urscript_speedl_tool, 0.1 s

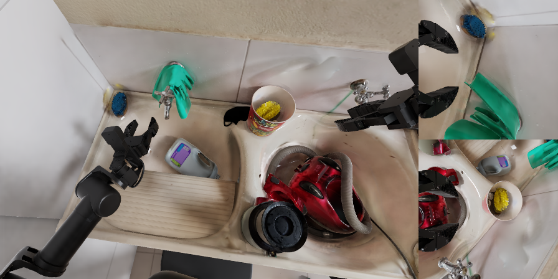R 384 472 278, -25 91 34, 80 -1 60, 53. L -255 670 381, 3 34 94, 98 -21 5, 68. Camera 757, 0 91 41, 100 0 0

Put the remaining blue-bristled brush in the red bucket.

speedl(in_tool([0.000, 0.000, 0.000, 0.00, 0.00, 0.00]), a=5) # right
rq_move(124) # right
speedl(in_tool([0.005, -0.248, 0.071, 0.48, 0.04, 0.30]), a=5) # left
rq_move(91) # left
